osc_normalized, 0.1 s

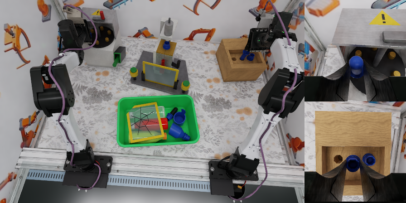R 565 -417 171, 73 7 -68, 10 -100 0, 24. L 593 388 213, 99 2 -14, 2 -100 0, 22. Camera -131 35 850, 47 1 -88, 5 -100 1

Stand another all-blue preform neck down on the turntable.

[-0.008, 0.015, 0.061, 0.009, -0.010, 0.003, 0.74, 0.000, 0.000, 0.000, 0.000, 0.000, 0.000, 0.78]
